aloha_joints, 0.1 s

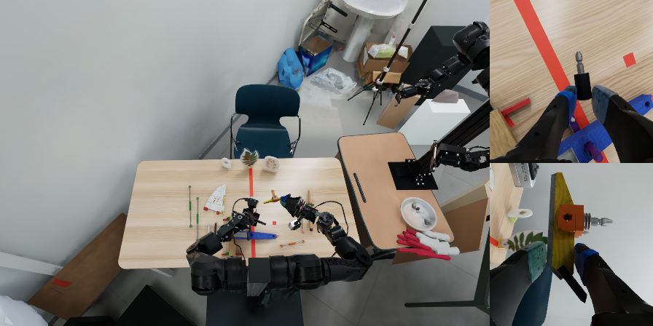R joints 15 69 -42 92 -25 -21 40, 310 -138 279, 53 84 -9, 8 6 100, 23. L joints -28 -17 59 86 -42 25 53, 302 -26 97, 39 -35 -85, -44 -88 16, 14. Camera -97 46 1329, 49 -3 -87, -4 -100 1
[-0.495, -0.304, 1.024, 1.508, -0.736, 0.441, 0.928, 0.15, 0.264, 1.205, -0.735, 1.597, -0.434, -0.365, 0.697, 0.25]

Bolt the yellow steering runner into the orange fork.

[-0.428, -0.460, 0.931, 1.704, -0.852, 0.396, 0.950, 0.00, 0.264, 1.205, -0.735, 1.597, -0.434, -0.365, 0.697, 0.00]
